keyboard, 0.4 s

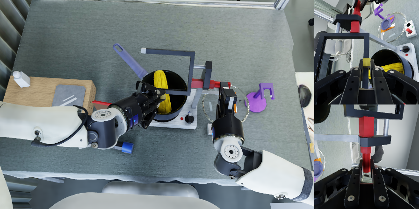R 182 663 299, 8 25 96, 2 -97 25, 18. L 9 669 281, 61 53 58, -2 75 -66, 16. Camera 988, 0 93 36, 100 0 0

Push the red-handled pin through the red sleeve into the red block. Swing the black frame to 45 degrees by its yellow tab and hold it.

R> a2 q1 z17 L> z17
